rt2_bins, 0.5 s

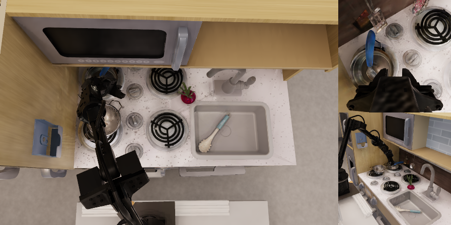R 399 106 150, 41 -20 -89, -51 -86 -4, 27. Camera 149 2 917, 22 -7 -97, -1 -100 7

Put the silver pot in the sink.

0 131 134 126 127 127 128 125
